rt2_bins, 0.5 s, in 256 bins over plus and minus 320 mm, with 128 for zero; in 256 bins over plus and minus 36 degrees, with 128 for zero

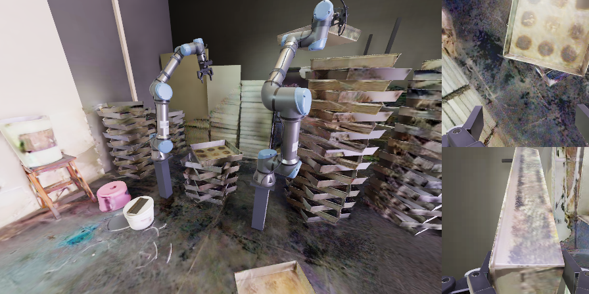R 355 -701 1419, 98 -22 2, 2 -1 -100, 64. L 358 145 1099, 21 -12 -97, -83 50 -24, 87. Camera -984 -559 1108, 85 36 -39, 39 -92 0

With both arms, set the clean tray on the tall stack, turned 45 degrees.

0 121 120 125 128 126 122 189 128 128 128 128 128 128 0
